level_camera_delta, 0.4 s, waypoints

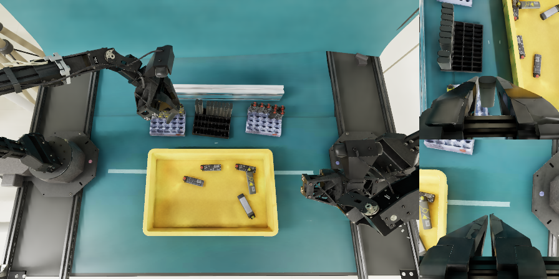R 289 625 105, -2 85 53, 100 0 3, 1. L -83 636 286, 65 73 -23, -9 -23 -97, 20. Camera 806, 1 96 29, 100 -1 0

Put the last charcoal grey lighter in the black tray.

R499500500500500500501 L502500506495498477484
